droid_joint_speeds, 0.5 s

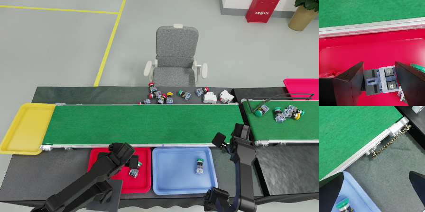R joints -14 62 47 -50 9 16, 236 -338 177, 36 -25 -90, -54 -84 1, 85. L joints -37 45 24 -49 -21 -34, 167 201 109, 48 9 -87, 3 -100 -8, 37. Camera -86 5 1001, 54 2 -84, 8 -100 2

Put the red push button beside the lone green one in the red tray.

[0.00, 0.00, 0.00, 0.00, 0.00, 0.00, 0.01, -0.14, 0.04, -0.43, 0.45, -0.05, -0.06, 0.75]
